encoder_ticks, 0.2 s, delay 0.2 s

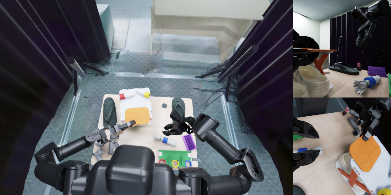R joints -24 -73 27 -133 -58 62 39, 313 -173 205, -2 62 -79, 88 -36 -30, 29. L joints -21 61 -65 -107 -52 -9 29, 367 49 173, 49 -87 1, 1 -1 -100, 5. Camera 58 -46 1233, 44 1 -90, 5 -100 1
1777,1222,2357,534,1383,2758,2493,29,1812,2741,1313,831,1458,1947,2379,5

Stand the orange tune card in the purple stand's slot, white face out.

1777,1222,2357,534,1383,2758,2493,30,1810,2784,1332,757,1489,1960,2341,0
